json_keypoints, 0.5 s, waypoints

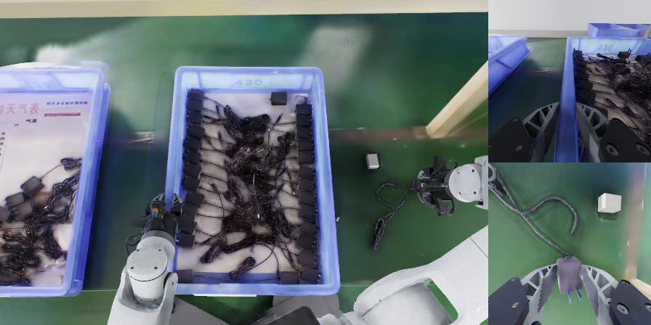R 203 -569 33, 30 -2 -95, 87 -40 28, 37. L 448 65 81, 75 -34 -56, -42 -91 -1, 22. Camera 100 14 1036, 34 -16 -93, -42 -91 0
{"right": {"points": [167.5, -566.9, 147.3, 178.5, -557.5, 24.8, 228.3, -580.5, 40.8]}, "left": {"points": [357.5, 106.4, 148.3, 439.1, 46.3, 80.7, 456.6, 84.6, 81.0]}}

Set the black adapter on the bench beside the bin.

{"right": {"points": [166.5, -567.3, 140.0, 185.2, -561.7, 20.0, 218.6, -577.3, 30.7]}, "left": {"points": [357.5, 106.4, 148.3, 441.2, 51.0, 80.8, 454.5, 79.9, 81.0]}}
